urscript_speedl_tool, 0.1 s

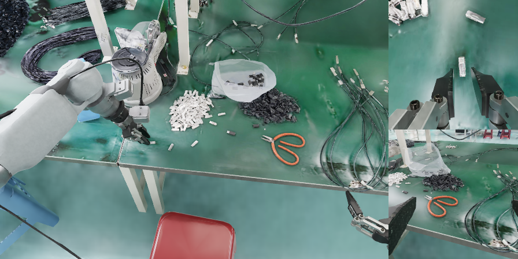R 380 642 268, -15 21 96, 99 0 16, 100. L -143 815 497, 38 93 3, 7 0 -100, 19. Camera 835, 0 84 55, 100 0 0

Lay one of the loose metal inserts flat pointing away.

speedl(in_tool([0.000, 0.000, 0.000, 0.00, 0.00, 0.00]), a=5) # right
rq_move(0) # right
speedl(in_tool([-0.006, -0.004, 0.030, 0.00, 0.00, 0.00]), a=5) # left
rq_move(210) # left
